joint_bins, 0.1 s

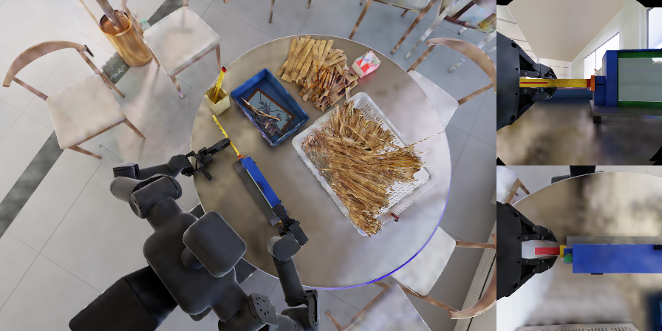R joints -25 -41 63 -126 48 75 86, 316 -139 82, 1 11 -99, 100 -9 0, 37. L joints 28 39 -14 -84 -54 2 46, 354 362 76, 99 -11 0, 0 0 -100, 21. Camera 182 -24 1450, 13 16 -98, 78 -62 0

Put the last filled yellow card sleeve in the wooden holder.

126 126 129 125 130 130 131 91 128 129 128 129 129 127 128 0
